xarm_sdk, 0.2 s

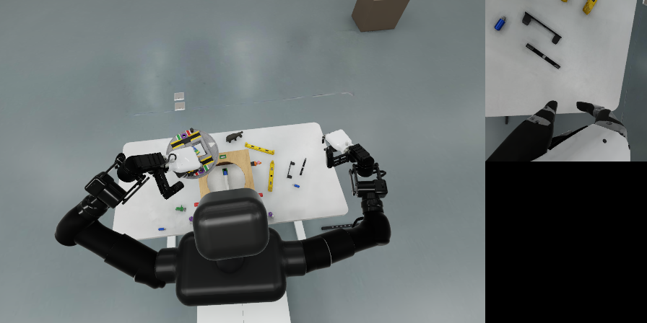R 488 -445 174, 29 23 -93, 94 15 32, 25, tips -3 143 198, -3 171 212, -19 118 166, -41 123 160, -62 131 156. L 314 127 335, 4 -4 -100, 42 -90 6, 11, tips 13 124 200, 15 157 214, 27 115 170, 49 119 164, 70 124 158. Camera -108 -35 1151, 49 -3 -87, -8 -100 -1
right.set_servo_cartesian([487.9, -445.4, 174.0, 160.9, -10.0, 102.3])
right.set_gripper_position(232)
right.move_thumb(-3.3, 143.0, 197.7)
right.move_index(-2.8, 171.0, 211.6)
right.move_middle(-19.5, 118.0, 166.2)
right.move_ring(-41.2, 123.4, 160.2)
right.move_little(-62.4, 131.0, 156.1)
left.set_servo_cartesian([313.9, 126.7, 335.2, 176.8, -0.9, 25.1])
left.set_gripper_position(100)
left.move_thumb(13.4, 123.6, 199.7)
left.move_index(14.6, 157.0, 214.5)
left.move_middle(26.8, 115.4, 169.8)
left.move_ring(48.8, 119.4, 163.8)
left.move_little(70.2, 124.5, 157.8)

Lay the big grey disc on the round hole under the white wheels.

right.set_servo_cartesian([487.9, -445.2, 173.8, 160.9, -10.0, 102.3])
right.set_gripper_position(280)
right.move_thumb(-3.3, 143.9, 197.1)
right.move_index(-2.9, 170.7, 211.6)
right.move_middle(-19.5, 118.0, 166.1)
left.set_servo_cartesian([308.0, 104.5, 314.5, 177.2, -2.9, 19.2])
left.set_gripper_position(0)
left.move_ring(48.7, 119.4, 163.7)
